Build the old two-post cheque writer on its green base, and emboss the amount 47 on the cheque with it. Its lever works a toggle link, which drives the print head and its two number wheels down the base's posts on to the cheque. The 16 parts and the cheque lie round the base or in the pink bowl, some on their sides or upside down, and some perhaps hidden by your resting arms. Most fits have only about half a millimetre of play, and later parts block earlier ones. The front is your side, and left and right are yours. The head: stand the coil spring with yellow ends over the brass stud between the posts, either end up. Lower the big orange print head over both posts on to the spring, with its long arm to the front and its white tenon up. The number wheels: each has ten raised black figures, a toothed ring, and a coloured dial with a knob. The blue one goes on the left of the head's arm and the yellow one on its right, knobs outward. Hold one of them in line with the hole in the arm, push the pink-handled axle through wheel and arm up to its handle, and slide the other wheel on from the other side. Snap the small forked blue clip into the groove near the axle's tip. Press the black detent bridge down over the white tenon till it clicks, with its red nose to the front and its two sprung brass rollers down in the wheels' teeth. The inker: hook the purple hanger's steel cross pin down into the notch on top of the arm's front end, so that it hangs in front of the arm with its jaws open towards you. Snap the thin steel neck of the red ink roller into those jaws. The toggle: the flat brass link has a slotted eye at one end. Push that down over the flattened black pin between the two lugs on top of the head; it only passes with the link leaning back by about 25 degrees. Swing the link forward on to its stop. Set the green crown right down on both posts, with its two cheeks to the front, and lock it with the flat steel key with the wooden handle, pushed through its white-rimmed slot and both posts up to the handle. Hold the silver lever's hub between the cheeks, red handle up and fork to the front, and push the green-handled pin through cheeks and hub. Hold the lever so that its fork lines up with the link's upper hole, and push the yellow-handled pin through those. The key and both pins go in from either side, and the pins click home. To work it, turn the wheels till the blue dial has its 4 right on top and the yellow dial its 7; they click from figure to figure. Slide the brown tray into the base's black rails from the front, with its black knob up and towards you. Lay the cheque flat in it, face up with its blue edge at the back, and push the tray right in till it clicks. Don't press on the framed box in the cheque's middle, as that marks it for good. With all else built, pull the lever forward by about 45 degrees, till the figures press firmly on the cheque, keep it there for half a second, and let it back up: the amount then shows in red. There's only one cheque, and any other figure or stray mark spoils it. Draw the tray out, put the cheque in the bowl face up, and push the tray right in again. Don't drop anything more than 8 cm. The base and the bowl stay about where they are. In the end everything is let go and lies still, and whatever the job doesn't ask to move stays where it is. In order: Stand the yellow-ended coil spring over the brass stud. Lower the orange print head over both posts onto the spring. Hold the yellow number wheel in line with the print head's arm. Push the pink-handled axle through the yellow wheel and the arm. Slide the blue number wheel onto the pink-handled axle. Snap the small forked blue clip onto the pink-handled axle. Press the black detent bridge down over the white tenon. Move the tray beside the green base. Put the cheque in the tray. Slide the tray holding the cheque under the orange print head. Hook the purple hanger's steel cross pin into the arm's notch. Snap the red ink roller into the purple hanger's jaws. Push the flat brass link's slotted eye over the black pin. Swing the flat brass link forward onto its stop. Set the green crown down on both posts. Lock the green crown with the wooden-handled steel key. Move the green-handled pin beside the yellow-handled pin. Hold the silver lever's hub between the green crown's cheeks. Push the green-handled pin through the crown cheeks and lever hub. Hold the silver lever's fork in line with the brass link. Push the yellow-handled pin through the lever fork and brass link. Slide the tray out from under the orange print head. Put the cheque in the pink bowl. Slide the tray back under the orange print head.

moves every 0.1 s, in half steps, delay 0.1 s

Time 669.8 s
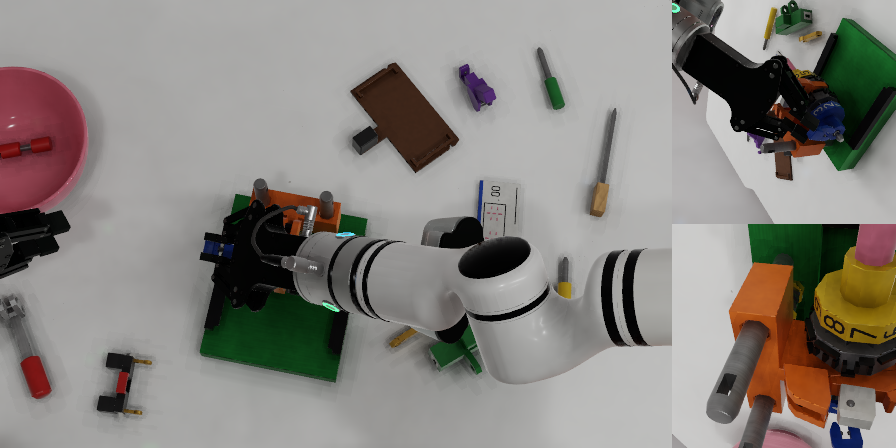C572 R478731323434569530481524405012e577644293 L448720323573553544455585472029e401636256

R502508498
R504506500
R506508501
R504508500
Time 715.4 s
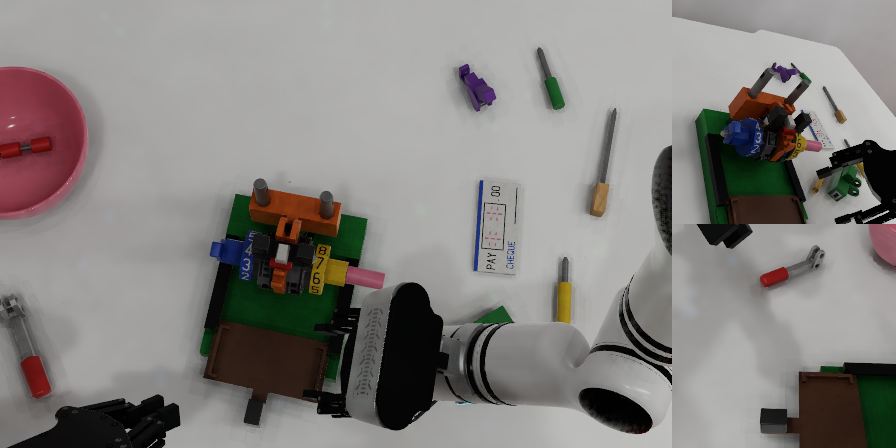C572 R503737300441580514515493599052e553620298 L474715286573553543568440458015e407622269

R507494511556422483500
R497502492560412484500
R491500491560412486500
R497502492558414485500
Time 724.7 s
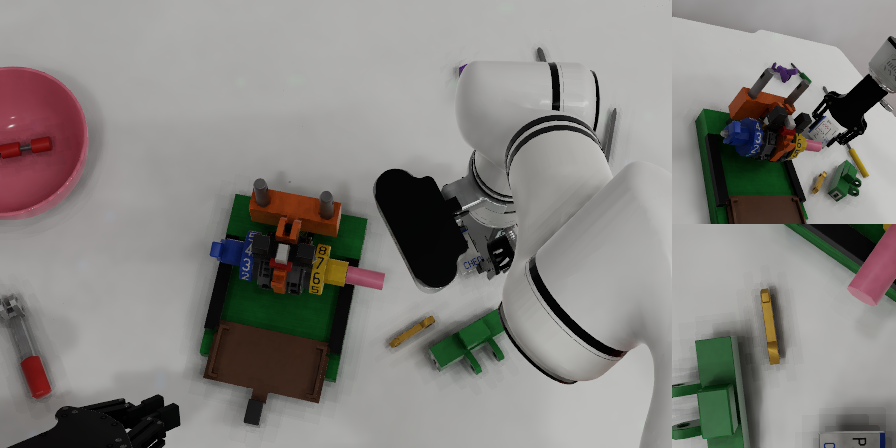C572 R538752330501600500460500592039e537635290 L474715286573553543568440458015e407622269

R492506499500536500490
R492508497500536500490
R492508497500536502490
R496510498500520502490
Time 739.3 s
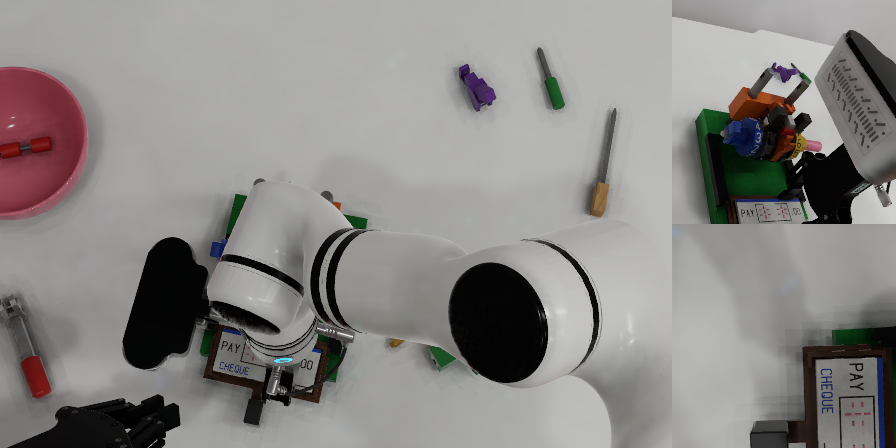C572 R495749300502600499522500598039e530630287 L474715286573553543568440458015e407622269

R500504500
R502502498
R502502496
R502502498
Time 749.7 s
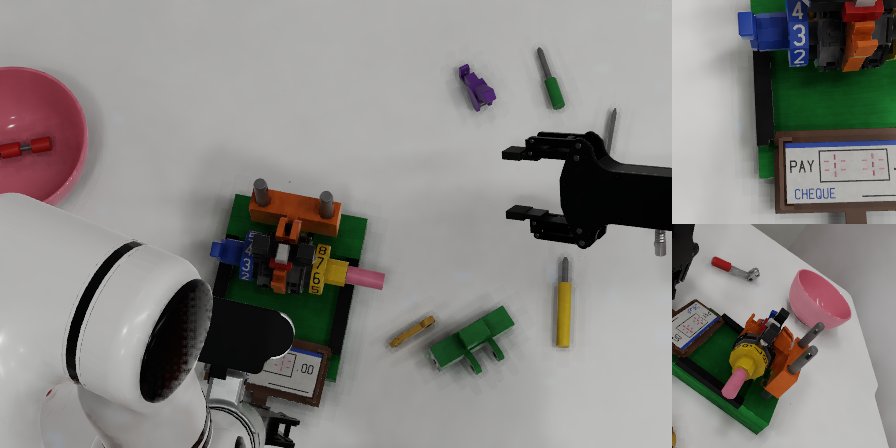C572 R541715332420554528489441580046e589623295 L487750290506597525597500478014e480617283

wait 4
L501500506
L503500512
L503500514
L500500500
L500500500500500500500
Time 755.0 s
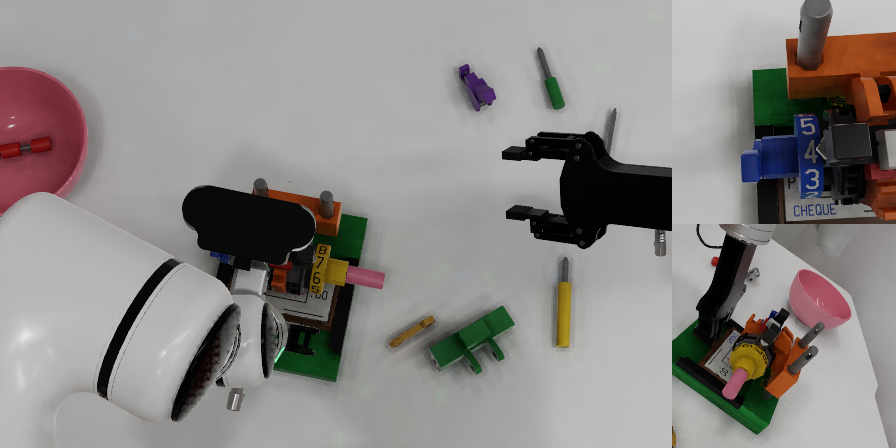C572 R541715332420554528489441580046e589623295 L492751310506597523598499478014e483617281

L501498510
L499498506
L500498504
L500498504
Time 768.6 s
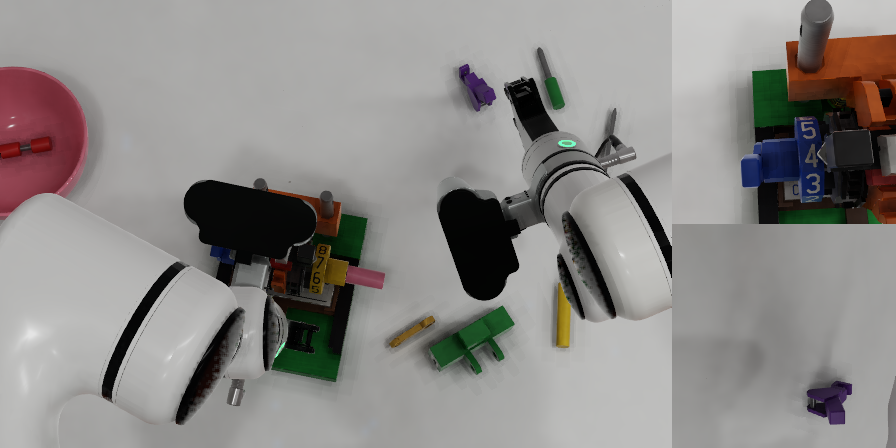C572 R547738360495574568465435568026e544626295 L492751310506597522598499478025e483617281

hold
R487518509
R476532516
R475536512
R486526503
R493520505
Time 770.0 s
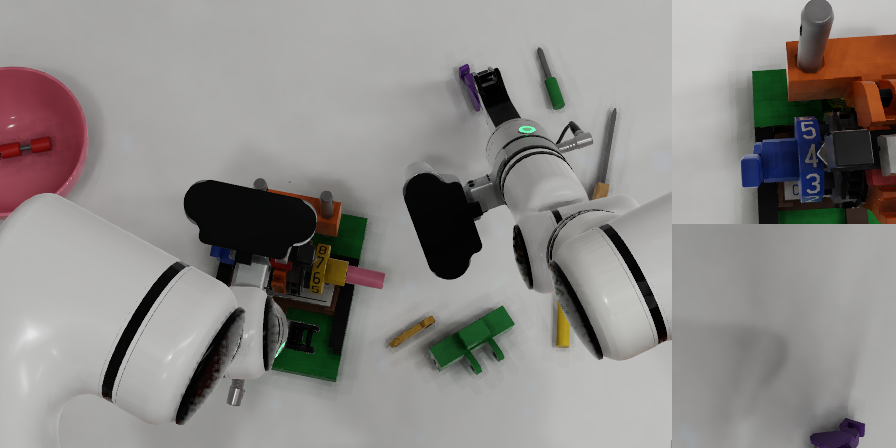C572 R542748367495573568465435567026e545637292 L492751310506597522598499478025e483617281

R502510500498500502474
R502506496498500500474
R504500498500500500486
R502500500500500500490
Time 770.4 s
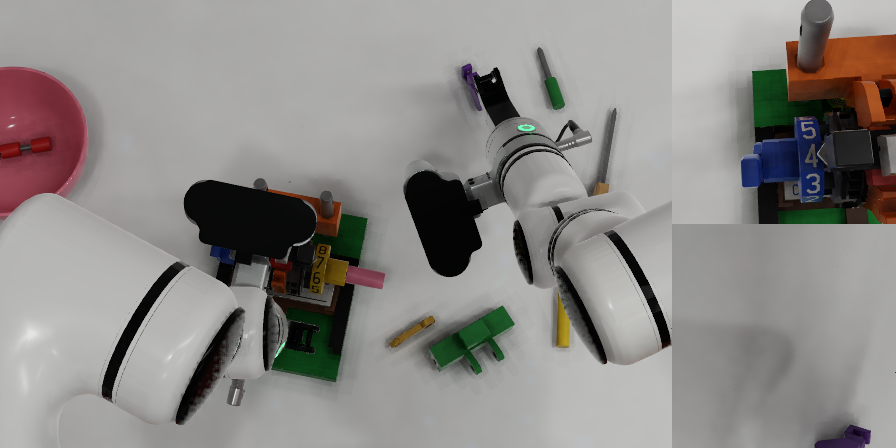C572 R542749368494574567465435568011e546639292 L492751310506597522598499478025e483617281

R500500500500500500490
R502500500500500500490
hold
hold
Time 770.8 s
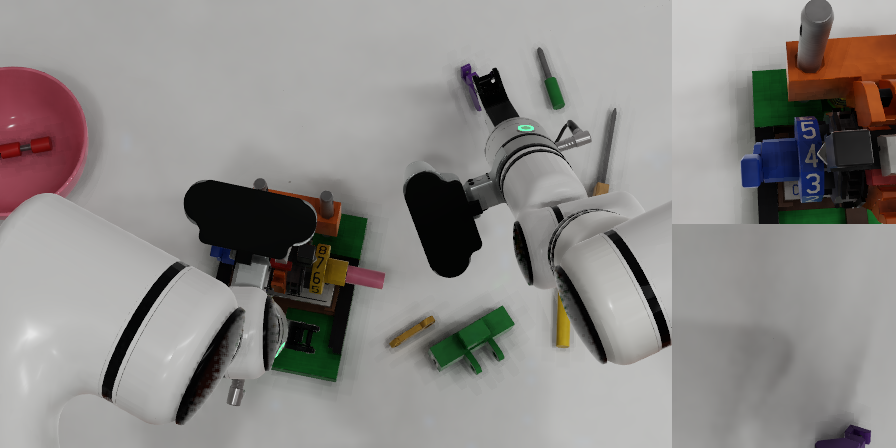C572 R541749368494574567465435568011e546638292 L492751310506597522598499478025e483616281

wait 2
R502474498 L498476496
R503450494 L499454492
R500452476500484500490 L495444491504502496500
R501472452498470498490 L489444487505502492500
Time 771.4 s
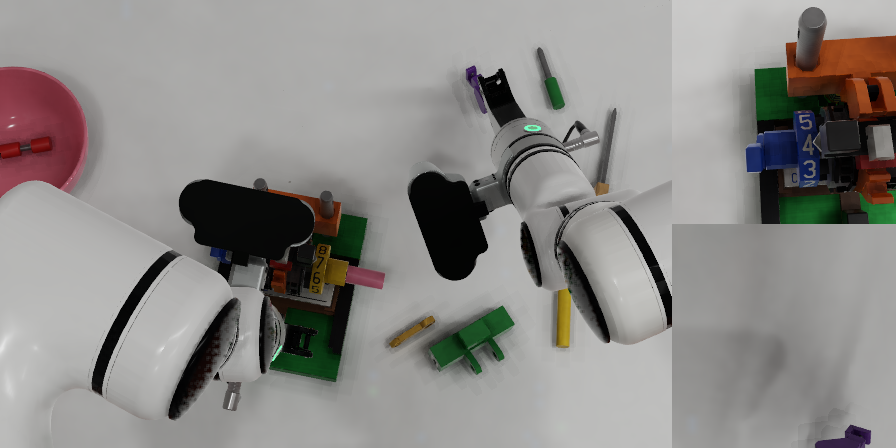C572 R542744365493574566463436568011e546633294 L491745308506597521597498477025e482611281

R510490457496478498490 L489462489503500492500
R507494471496478500490 L480464482508500483500
R503496472496470500490 L471456467513502473500
R508500479498478500490 L470466475508498481500
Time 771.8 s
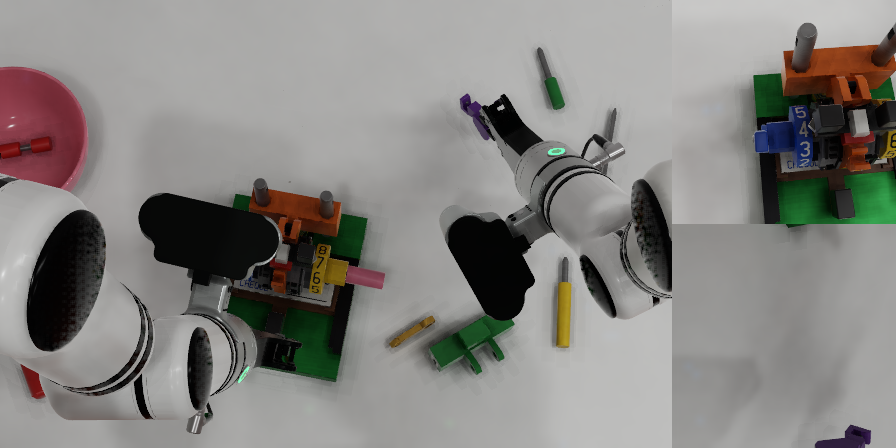C572 R542742356481576562450438561011e554626297 L489736303517595526596490474025e466605285

R505498484498478500490 L479474486508498479500
R500498480498468500490e544496504 L484472482513504469500
R508500479498462500490 L474474477513500465500
R508500479500460500490 L476476482513500465500
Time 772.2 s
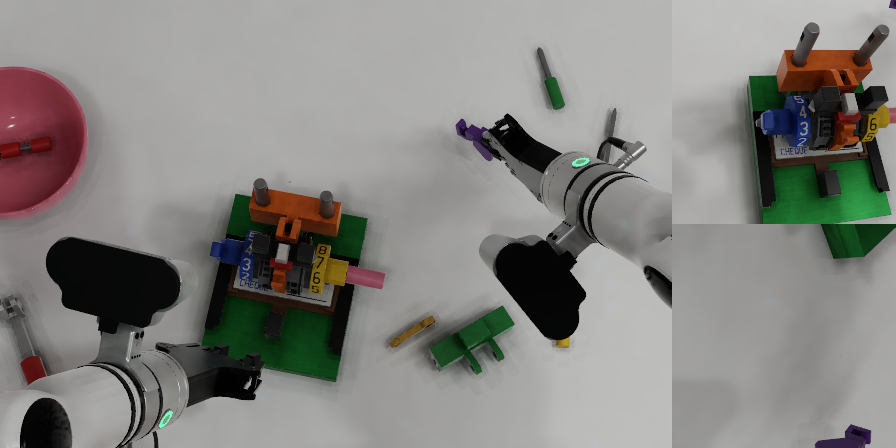C572 R542742352468578554438439550011e563626299 L485730298536588532592474471025e436609285

R508500481502462500490 L475478484513502467500
R506500478502462500490 L474480481513500469500
R507500473502460500490 L468476475513502469500
R507500469502460502490 L463470466513504469500
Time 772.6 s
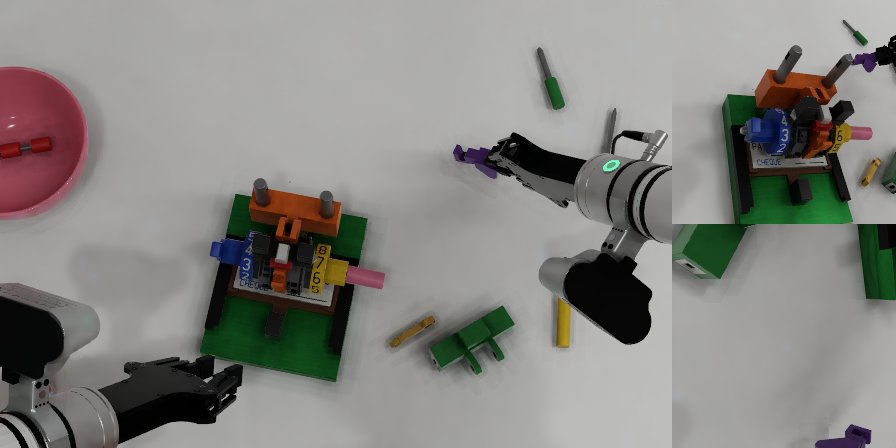C572 R543742347453577544427439530011e573627298 L483724295557572539582454465025e407618268

R506502462502468504490 L455472464512504475500
R504502460504476502490 L463472462510506481500
R503502464502482502490 L473476469509506487500
R504500474502486502490 L482478482507502489500
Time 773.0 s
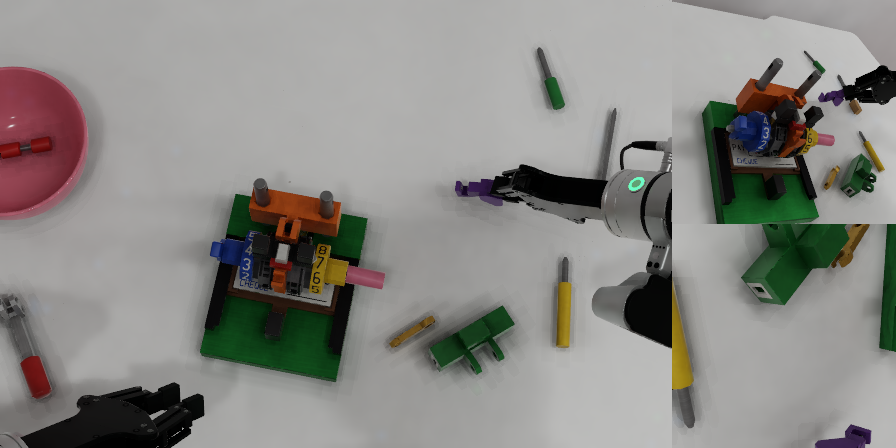C572 R543742340443575534424437512011e577631297 L476717288570557542571442460025e396621252

R506500482502490502490 L485486487505500492500
R503506486500494500490 L492494495
R503512488500496500490 L496500498
R501514488502494500490
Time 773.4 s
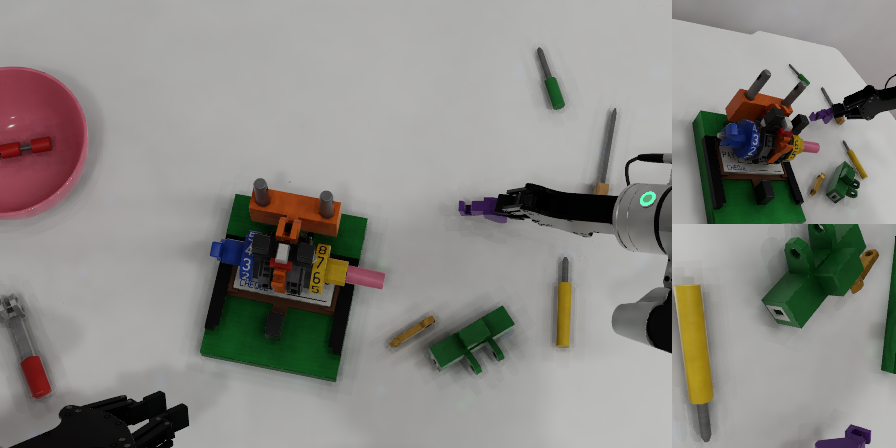C572 R544743336440574531424436507011e579632296 L475714286573553543568440458025e395621251

R501514486
R499512488500496500490
R499512488500496502490
R499510490
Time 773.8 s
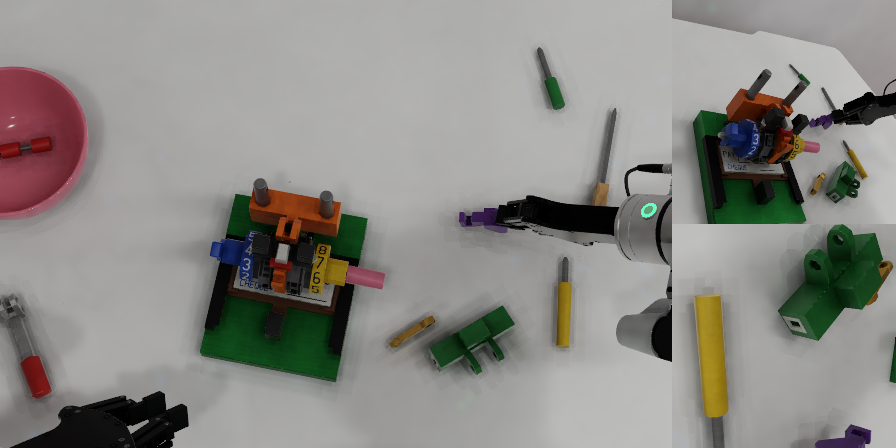C572 R544745335439574530424435504011e579635295 L474715286573553543568440458025e395621251

R501508492
R498502498
hold
hold
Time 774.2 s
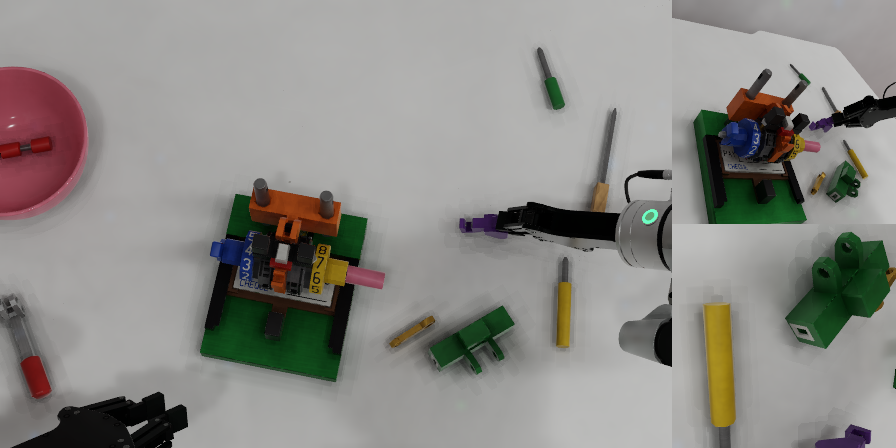C572 R544746334439573529424435504011e580636295 L474715286573553543568440458025e395621251

R498506498
R498512498
R500514498
R500514496
R498514498
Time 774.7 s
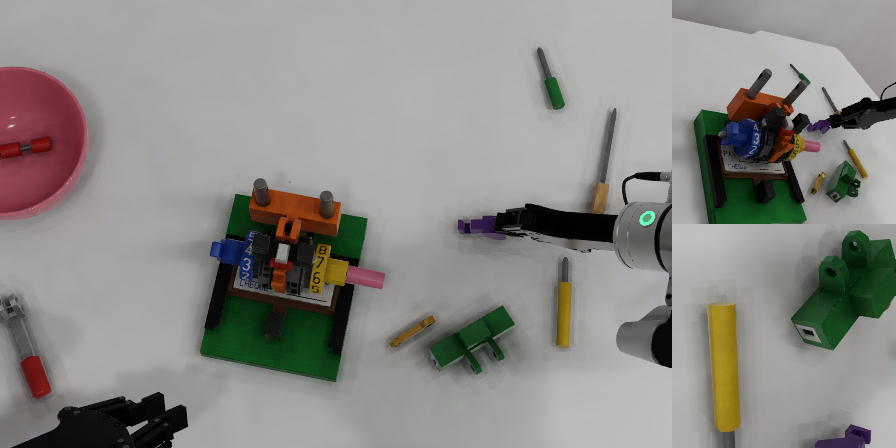C572 R544747334438573529424435504011e580638294 L474715286573553543568440458025e395621251

R498516498
R500510498
R502506496
hold
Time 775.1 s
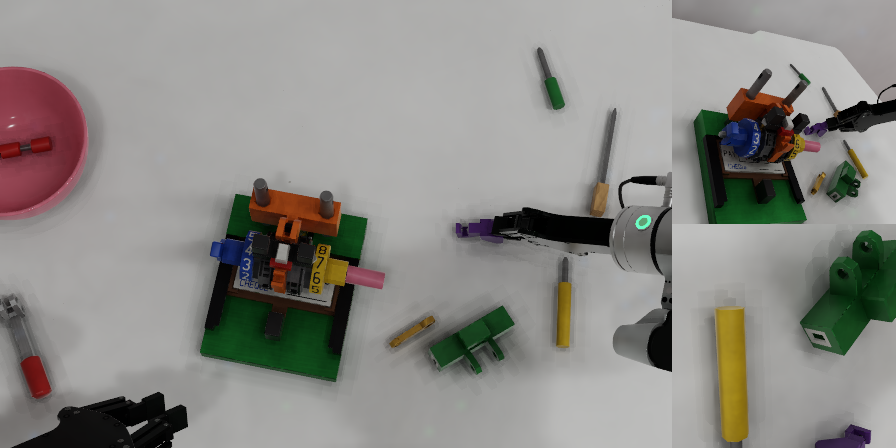C572 R544749334438573529424435504011e580640293 L474715286573553543568440458025e395621251

hold
R500502498500498500514
R500502498500498500513
R500502498500500498510
hold
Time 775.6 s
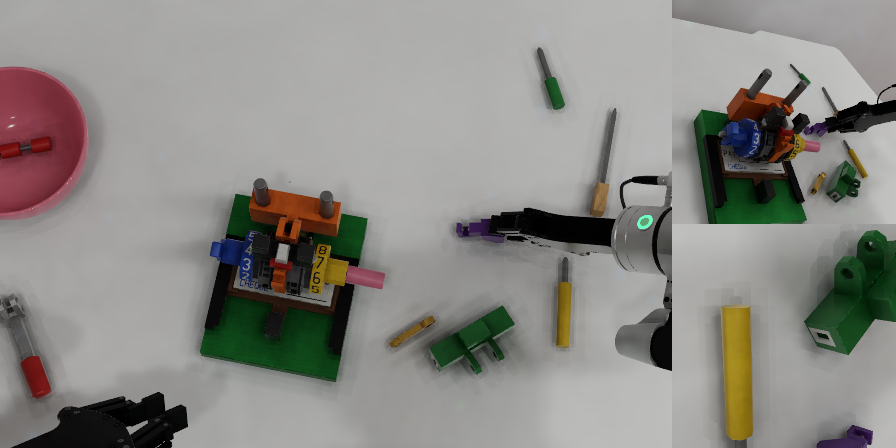C572 R544750333438573529424435503022e580641293 L474715286573553543568440458025e395621251

hold
R500498504
R500498504
hold
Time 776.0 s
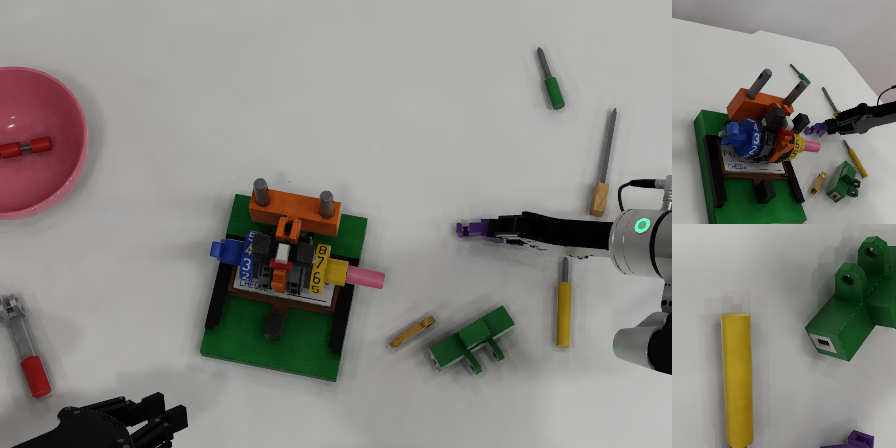C572 R544750333439574529424435503022e580640294 L474715286573553543568440458025e395621251

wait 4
R515482495
R527466491
R546448504
R557436517
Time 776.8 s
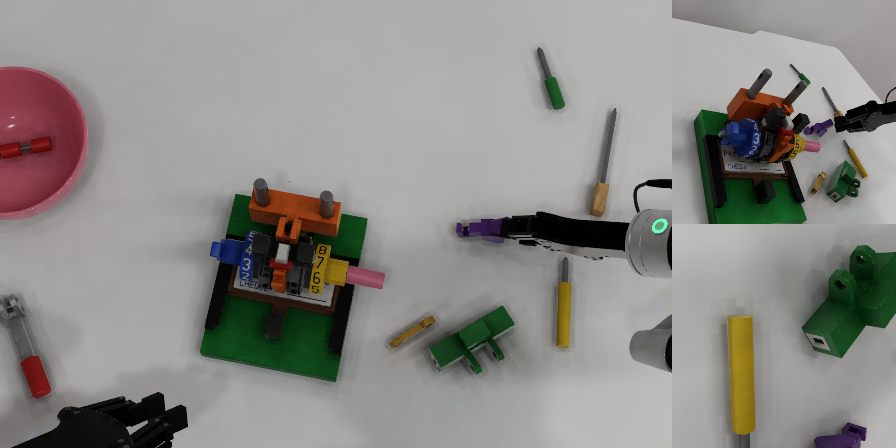C572 R548745332439574529424435504022e582636295 L474715286573553543568440458025e395621251

R537460514
R510486505
R496500496
hold
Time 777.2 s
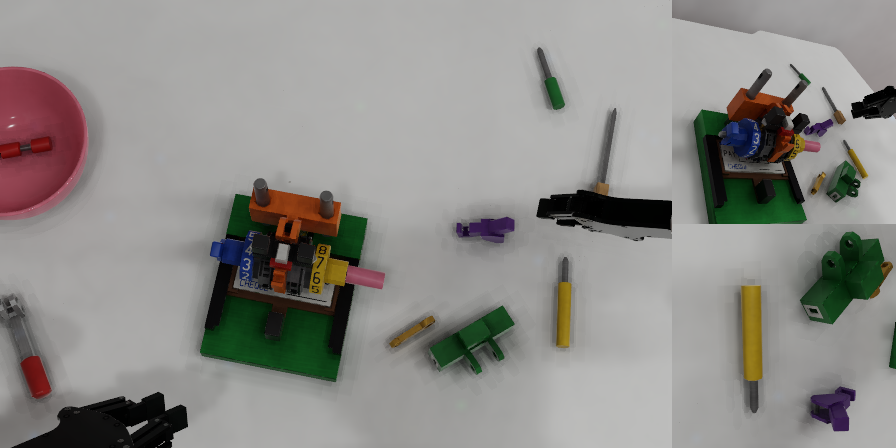C572 R554739334439574529424436504022e585631295 L474715286573553543568440458025e395621251

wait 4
R490508475506512503500
R482516452514526503500
R490518453511538507500
R503512472511540507500
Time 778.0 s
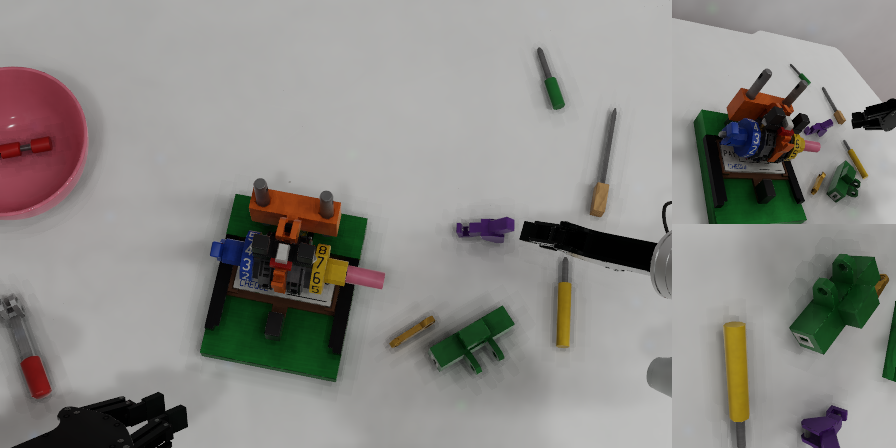C572 R550740328441570541426433506022e587631294 L474715286573553543568440458025e395621251

R504510480513538507500
R500510480513536509500
R500510482481550532500
R503506488452564558500
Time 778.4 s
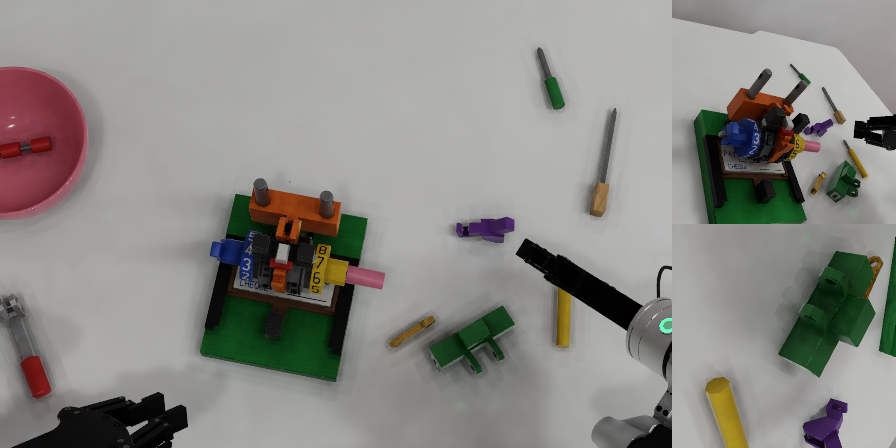C572 R549742324449562560436426522022e593639289 L474715286573553543568440458025e395621251

R506500501448566563500
R508502499448566561500
R508502499448564561500
R506502499448564563500
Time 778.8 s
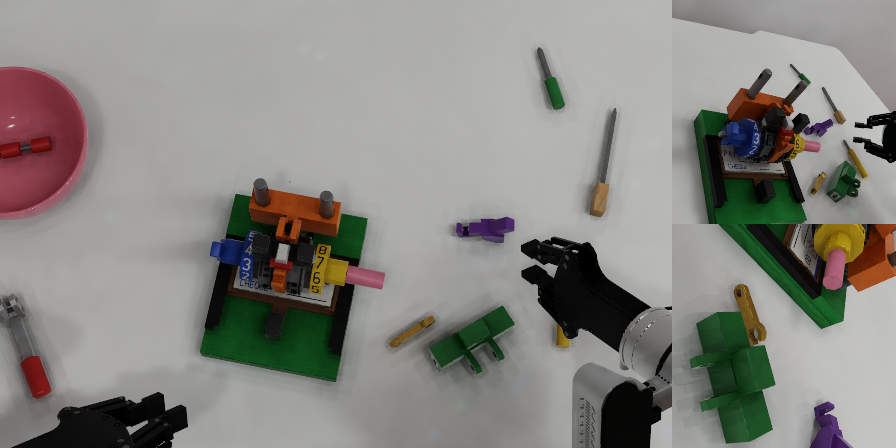C572 R549742324450561561498429570022e598640286 L474715286573553543568440458025e395621251

R508504499448564561500
R506504499446564563500
R508502497446564563500
R508502499448564561500
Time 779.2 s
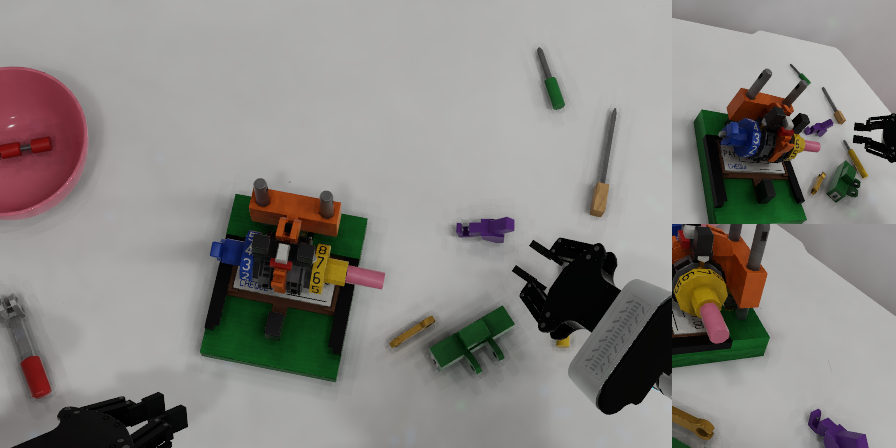C572 R549742324450561561562477575022e603641282 L474715286573553543568440458025e395621251

R506502499448564561500
R504502496448564561500
R506502497446564561500
R505504494446564563500
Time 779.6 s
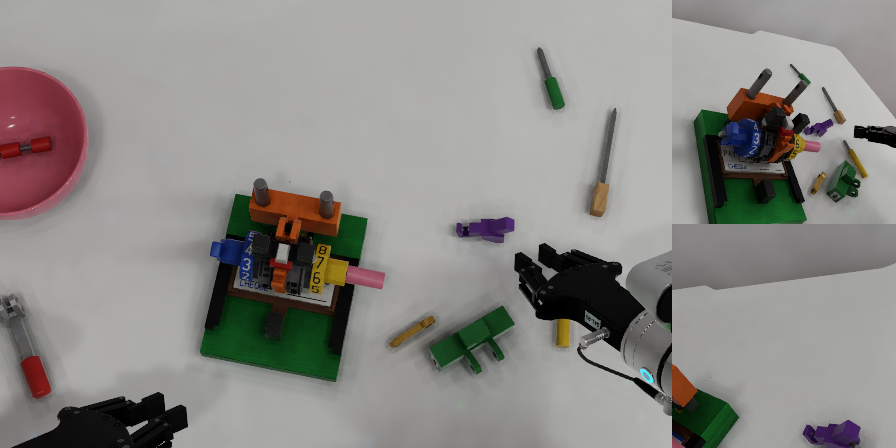C572 R549742324450562561586538533022e607642278 L474715286573553543568440458025e395621251

R501506488478548538500
R498510478509534513500
R489514465509526509500
R491514469505516507500
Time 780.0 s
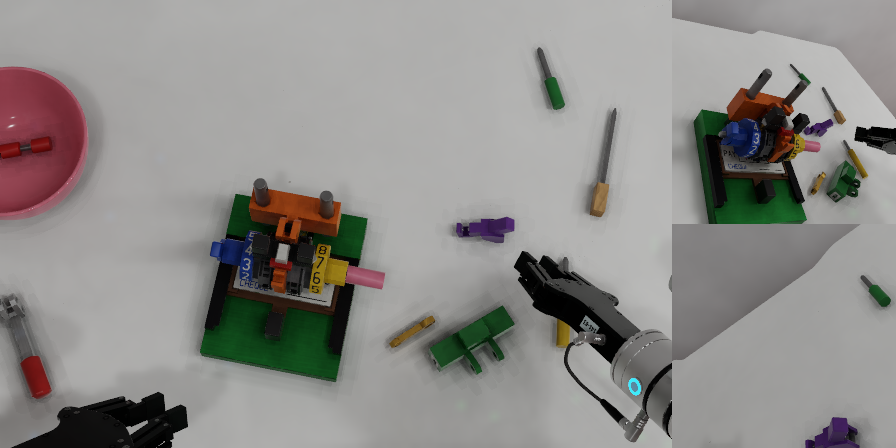C572 R549742322456556570579561501022e609648271 L474715286573553543568440458025e395621251

R494508481504512504500
R494506483504508502500
R495506485504508502500
R495506485504508502500
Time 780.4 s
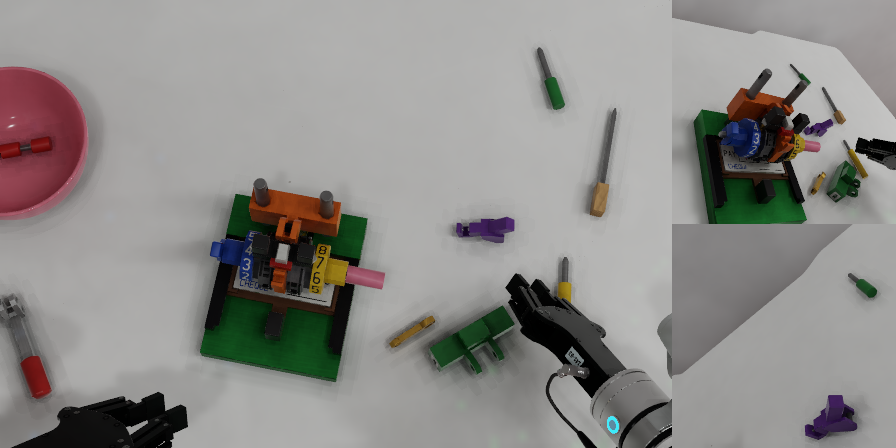C572 R548744318460552575577563497022e607656266 L474715286573553543568440458025e395621251

R494506483504508502500
R495504485502506502500
R497502492
hold
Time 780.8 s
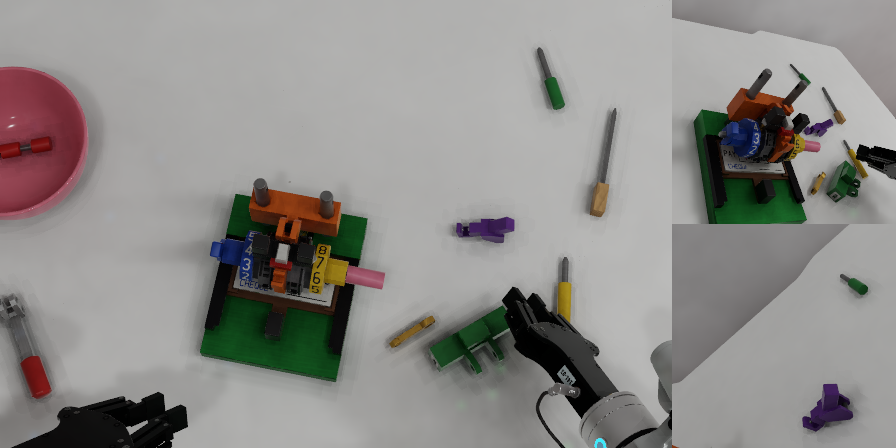C572 R547745315463550578576564495022e606660262 L474715286573553543568440458025e395621251

hold
hold
R497504528508506499500
R497506554514512499500
R494504538510510501500
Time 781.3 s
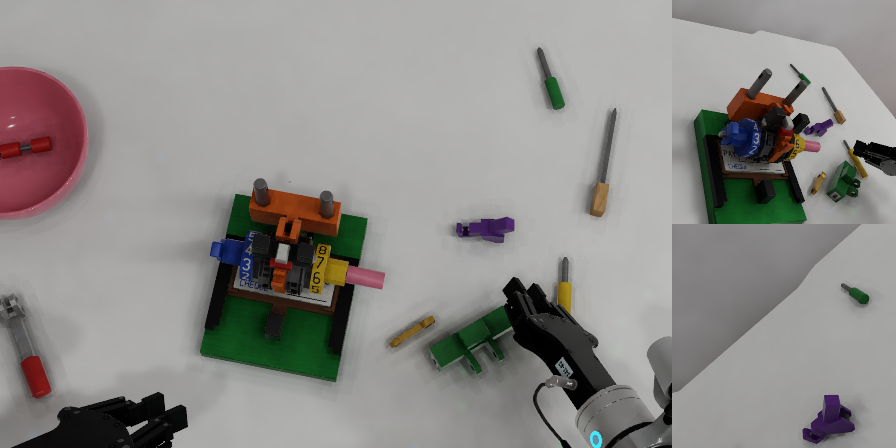C572 R547745319466547581577564495022e604662262 L474715286573553543568440458025e395621251

R495506530508508501500
R499506536508508499500
R497506536508508499500
R494502524504504500500
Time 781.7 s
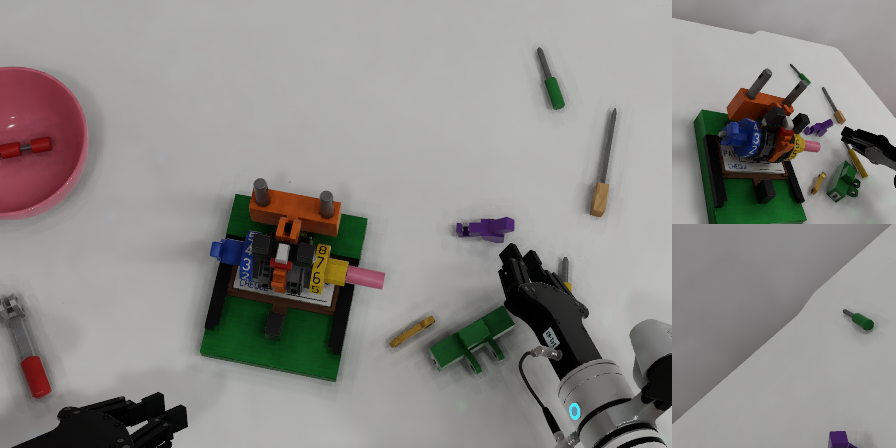C572 R547746327471542586577564495022e598667261 L474715286573553543568440458025e395621251

R492504517
R496506518
R495508516502502500500
R495506514
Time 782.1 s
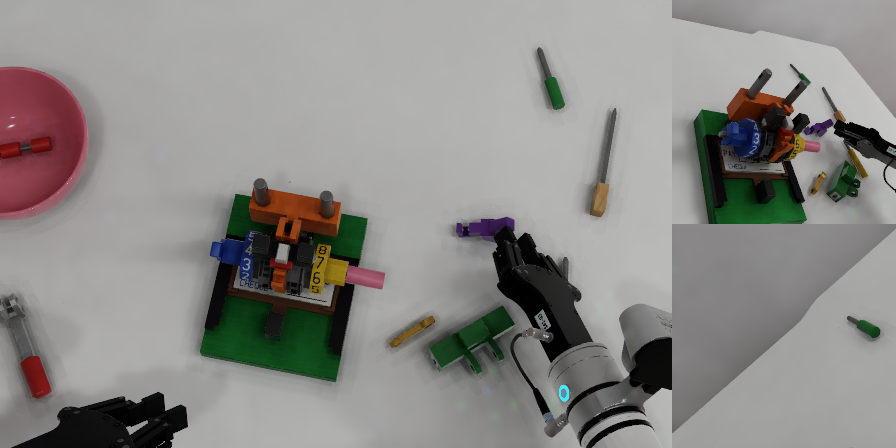C572 R546747331472540587577564495022e595668262 L474715286573553543568440458025e395621251

R493506511
R497506514
R497506514
R495504510
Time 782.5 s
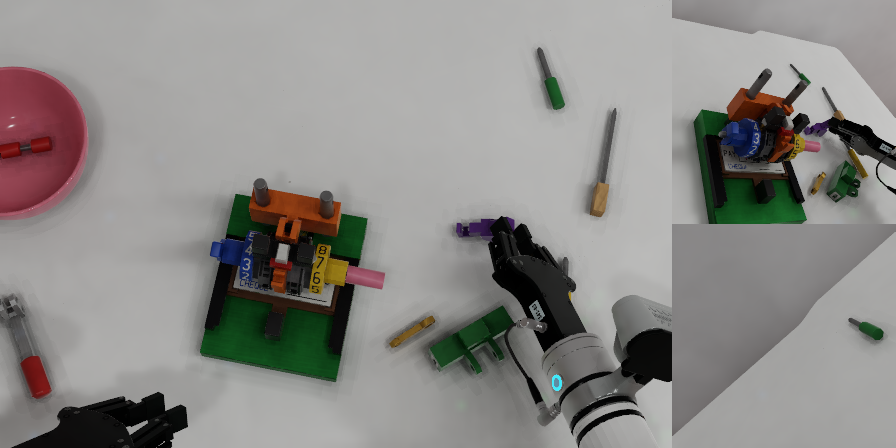C572 R545748333473540588577564495022e593669262 L474715286573553543568440458025e395621251

R497502506500500500478
R498502502500500500478
R500500500500500500488
R500500500500500500490
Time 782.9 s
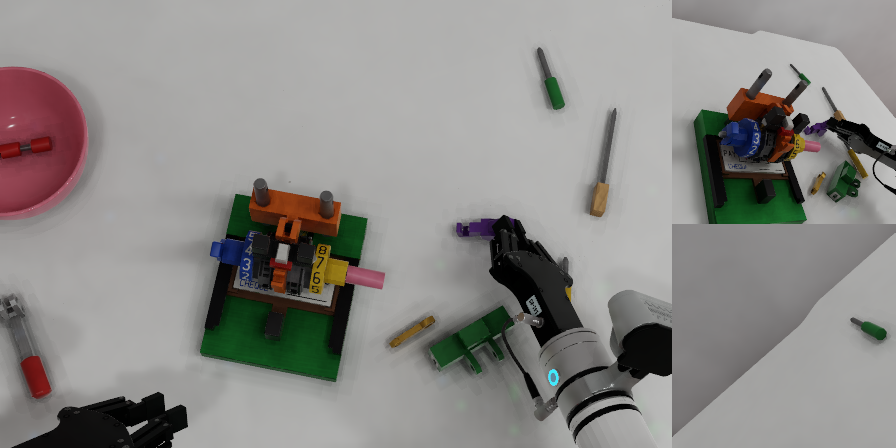C572 R545748334473540588577564495011e592669263 L474715286573553543568440458025e395621251

R500500500500500500490
R500502500500500500490
hold
hold
hold
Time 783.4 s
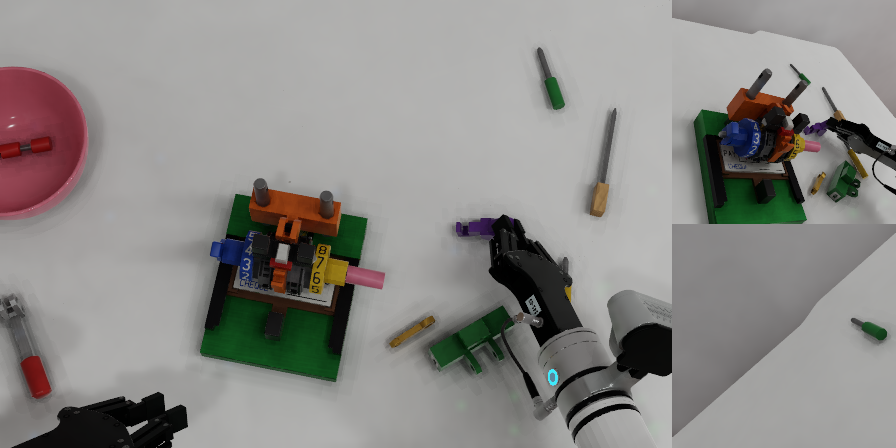C572 R545748335473539588576564495011e593669263 L474715286573553543568440458025e395621251

hold
R500476498
R498452498
R494448481500494498490
R484462458500490496490
R480474454500490496490
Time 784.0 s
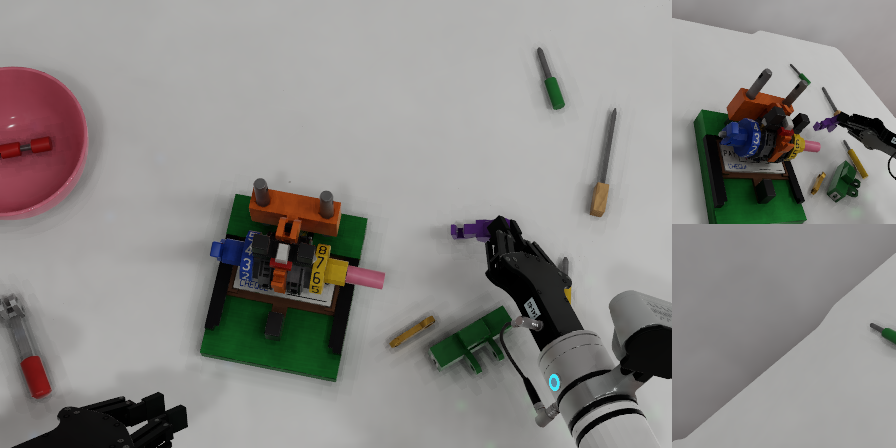C572 R542741331470540587577563497011e597665264 L474715286573553543568440458025e395621251

R474478455500488496490
R467478451500482496490
R461478448502480496490
R458480456505478494490
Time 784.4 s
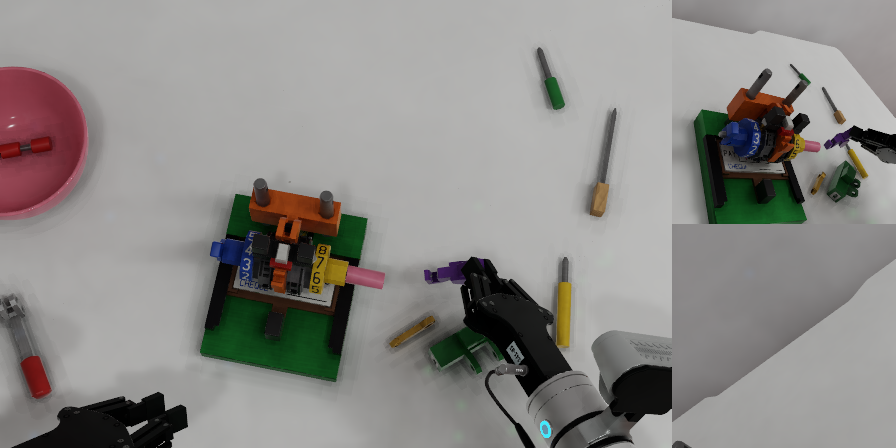C572 R535736320461541583579561506011e600664264 L474715286573553543568440458025e395621251

R450482459505474494490
R456486472505478494490
R452486473505476494490
R443486468505470494490
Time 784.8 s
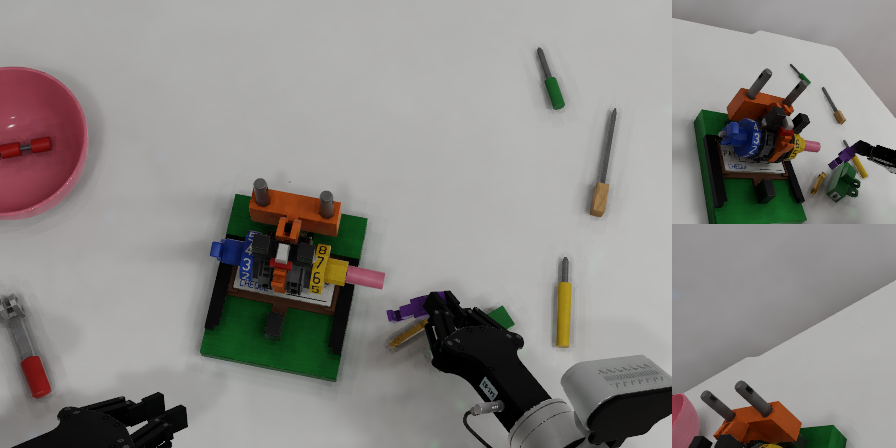C572 R525733312450541576579558521011e600663266 L474715286573553543568440458025e395621251

R458488480504478496490
R486494495529474465490
R500498500555460433490
R498498502559458425490
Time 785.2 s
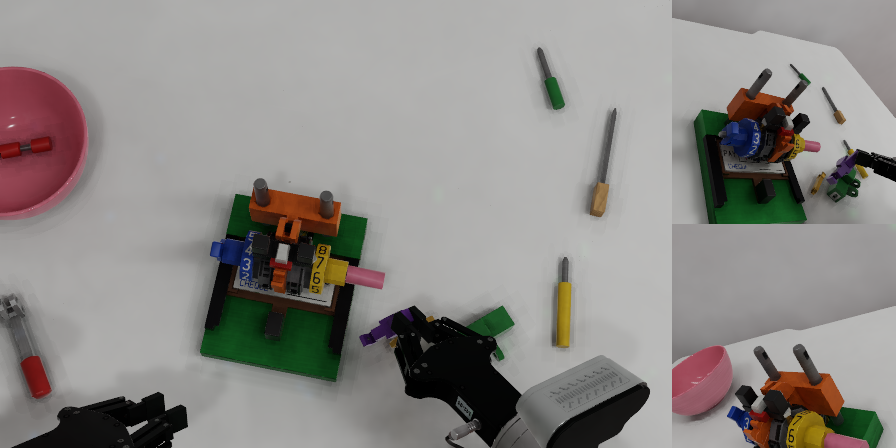C572 R519732308442541571581535547011e598661270 L474715286573553543568440458025e395621251

R498496504561458425490
R496496502561458427490
R498496502561458427490
R471492487536464459490
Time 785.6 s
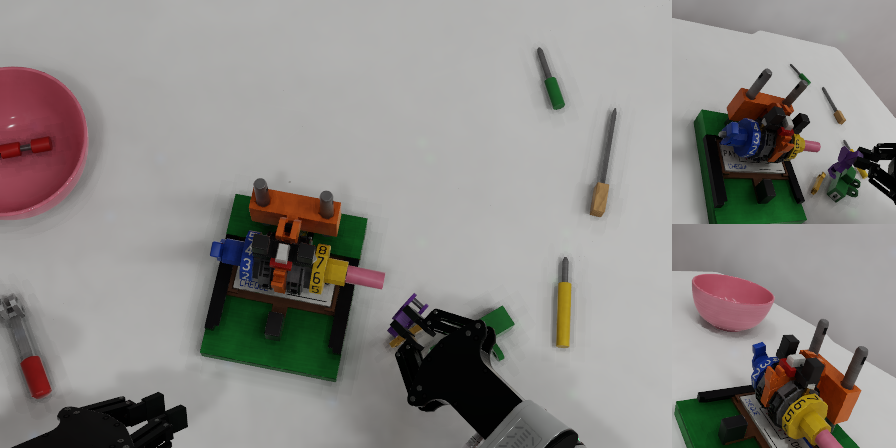C572 R519732308443541571560462570011e593660275 L474715286573553543568440458025e395621251

R444488473511468487490e467484535
R454488478504478496490e473488526
R452488481504478496490
R442490474507470495490
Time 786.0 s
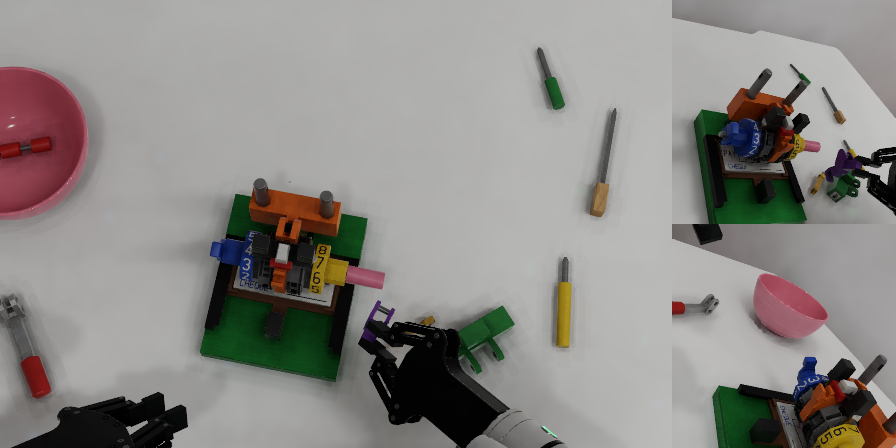C572 R511730304434541563539447575011e588658280 L474715286573553543568440458025e395621251

R454490480504478496490
R455494492504482496490
R448498501504482496490
R447496505504482498490
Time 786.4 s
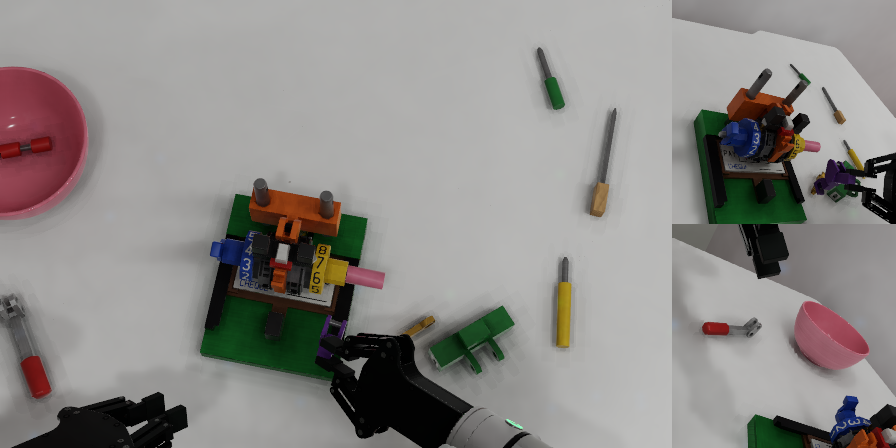C572 R501729301426541553525444579011e583655284 L474715286573553543568440458025e395621251

R460498502502486498490
R476498502502492498490
R483500508
R487502515502498500490
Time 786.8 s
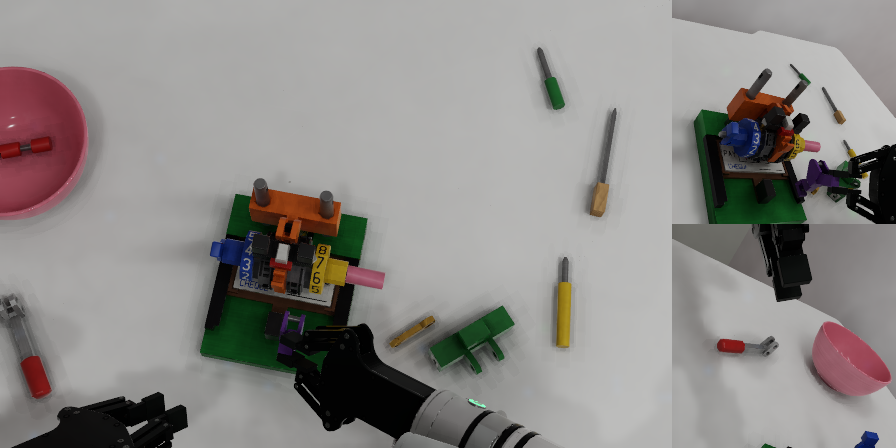C572 R494729301422541548518442579011e578653287 L474715286573553543568440458025e395621251

R486500517502496500490
R487500513
R487498511
R489500511500498500490
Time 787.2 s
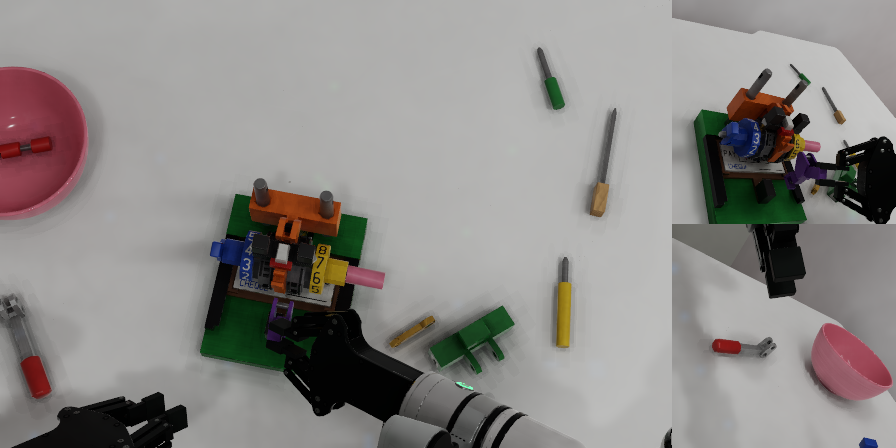C572 R492729304422541547517441579011e577652288 L474715286573553543568440458025e395621251

R489500511500496500490
R491500509
R495498506
hold
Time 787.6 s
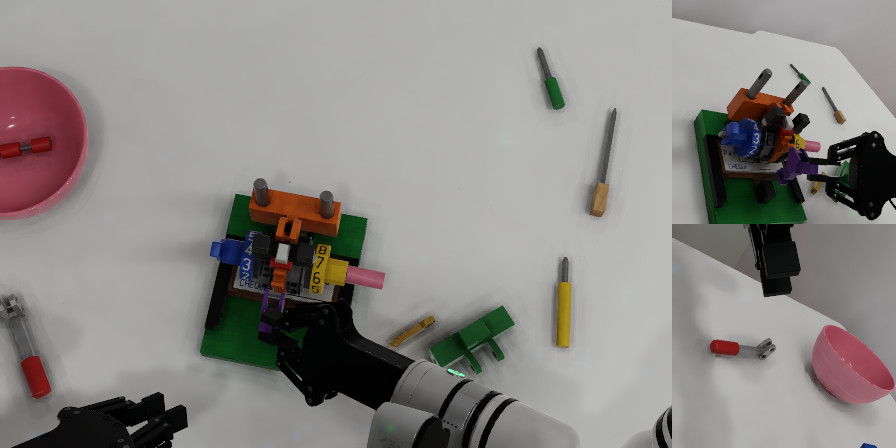C572 R490730306421541545515441580011e575651289 L474715286573553543568440458025e395621251

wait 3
R500498500498502498490
R502500504
R503500508
R505500513
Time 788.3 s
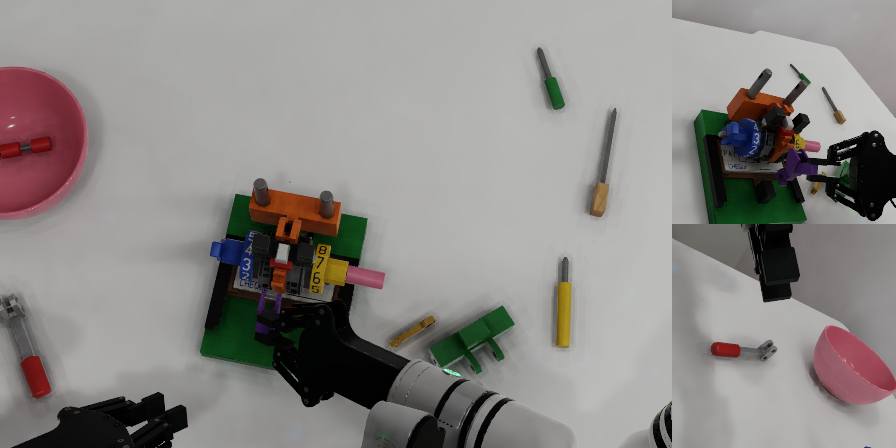C572 R490729306421542545515442580011e575650289 L474715286573553543568440458025e395621251

R505500513
R503500510
R501500506
R502500504
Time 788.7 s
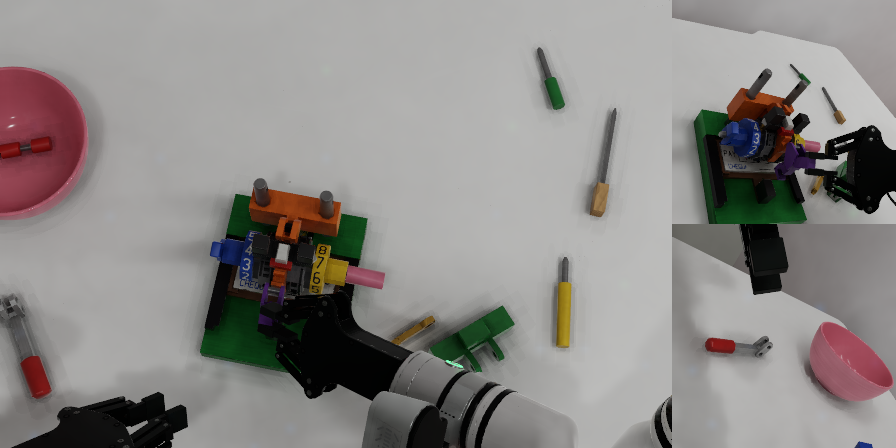C572 R490729307422542546515442580011e575650290 L474715286573553543568440458025e395621251

R504500504
R502500504
R500500504
R502500504
